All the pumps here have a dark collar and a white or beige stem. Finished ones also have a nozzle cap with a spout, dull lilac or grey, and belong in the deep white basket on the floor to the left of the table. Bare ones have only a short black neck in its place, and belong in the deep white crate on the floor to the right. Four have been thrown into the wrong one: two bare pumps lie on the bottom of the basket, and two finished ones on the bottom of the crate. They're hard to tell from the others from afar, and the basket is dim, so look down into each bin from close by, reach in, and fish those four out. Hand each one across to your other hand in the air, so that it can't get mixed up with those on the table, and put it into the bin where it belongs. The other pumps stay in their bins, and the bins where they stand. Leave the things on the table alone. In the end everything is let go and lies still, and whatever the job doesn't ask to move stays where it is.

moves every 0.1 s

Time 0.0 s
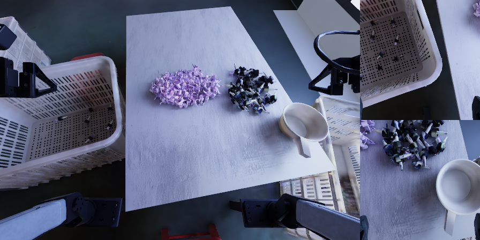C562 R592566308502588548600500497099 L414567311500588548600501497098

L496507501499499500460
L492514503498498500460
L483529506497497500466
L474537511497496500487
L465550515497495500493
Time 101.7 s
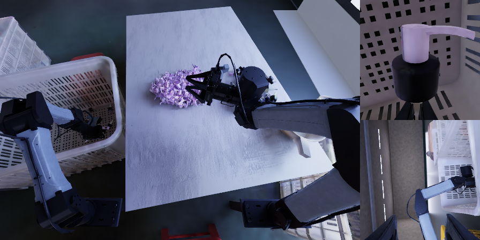C562 R508593337407501537501600498045 L384712333517598505598482512007

L487579491498497516494
L492572493499497515494
L495556495500497513494
L495544497501496511494
L497529496500496507494
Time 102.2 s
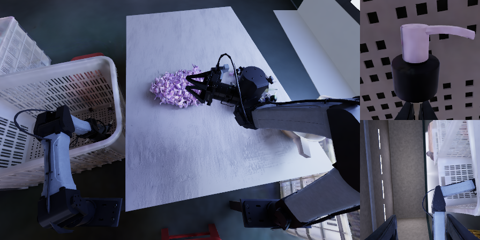C562 R508593337407501537501600498045 L382736331502600505599498512007

L497520496500496505494
L500512494499496502494
L502508491498497501494
L505507489498497499494
L506507488497498499494
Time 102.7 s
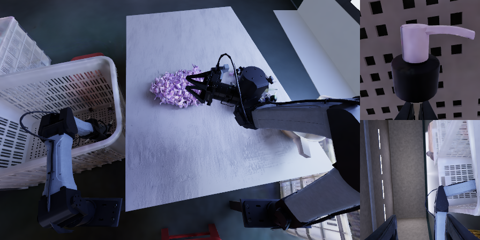C562 R508593337407501537501600498045 L380739334496600508599503513007

L506507487497498498494
L507507486497498498494
L507506487497498498494
L506505489497498498494
L504503492
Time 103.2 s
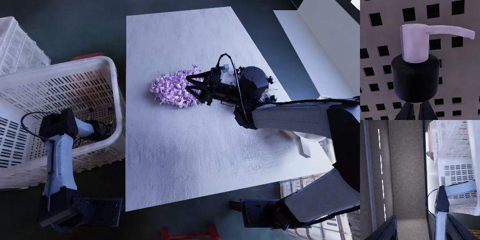C562 R508593337407501537501600498045 L381741331497600506599502515007

L503501495
L502500497
L501500498
hold
hold
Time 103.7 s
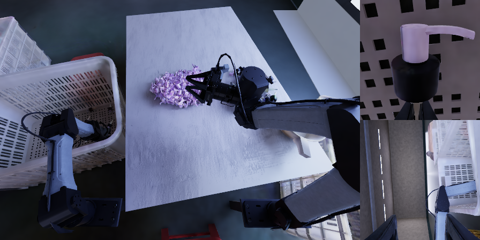C562 R508593337407501537501600498045 L381741330498600504599502516007

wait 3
L499499502
L499499502
L499499502
L499499502
L499499502
L499499502
L499499502
L499499502
L499498502501500501540
L498498503501500501540
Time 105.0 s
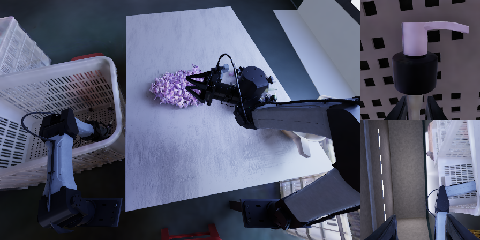C562 R508593337407501537501600498045 L381741330498600504599502516032

L496492507500501500527
L494486512
L492474517
L491464520501502501500
L491445521503502502500
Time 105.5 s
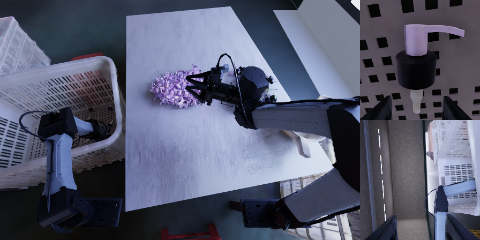C562 R508593337407501537501600498045 L381737331499600502599501516046

L491431522504503503500
L492419521507503504500
L493414521509503505500
L494412516509503505500
L494412516510502505500
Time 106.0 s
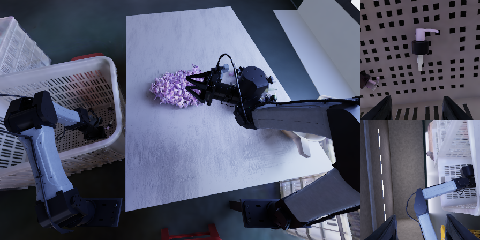C562 R508593337407501537501600498045 L380708334496600507599502514046

L493412516510501505500
L494412513510501505500
L494413511509500505500
L495413508509500504500
L496414506508500504500
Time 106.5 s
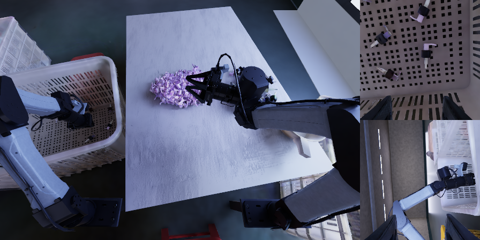C562 R508593337407501537501600498045 L377675339490598520599507515046

L497414503508499504500
L498423500507499503500
L499432497506499503500
L500450496503499502500
L501463494502499501500
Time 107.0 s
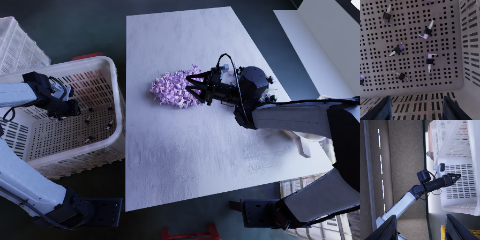C562 R508593337407501537501600498045 L377648341486595528598510515046

L500477495
L499483499
L498486502503499501500
L497486503503499501500
L496485504504499502500
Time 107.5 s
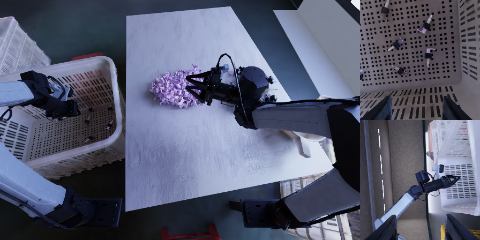C562 R508593337407501537501600498045 L378647339488596526598509515046

L496485505504499502500
L496486506504499502500
L497490505503499501500
L498495503
L498498503
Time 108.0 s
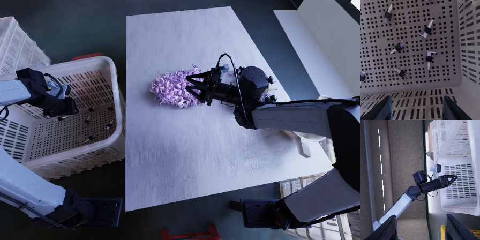C562 R508593337407501537501600498045 L377644340486595528598509516046

L499499502
L499499502
hold
hold
hold
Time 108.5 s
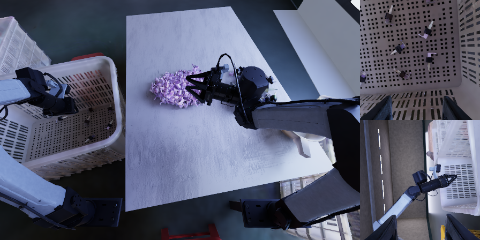C562 R508593337407501537501600498045 L377643340486595529598509516046

hold
hold
hold
hold
hold
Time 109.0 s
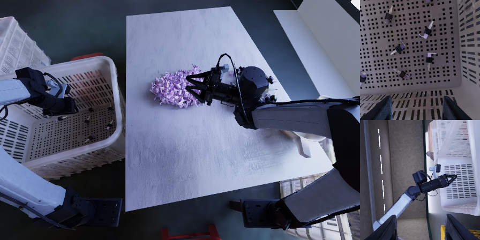C562 R508593337407501537501600498045 L377643340486595529598509516046

hold
hold
hold
hold
hold
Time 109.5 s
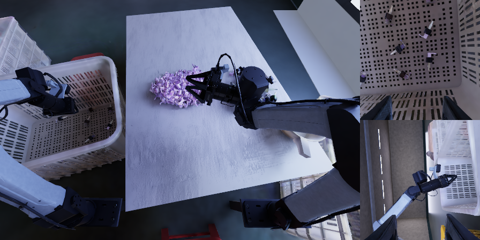C562 R508593337407501537501600498045 L377643340486595529598510516046

done
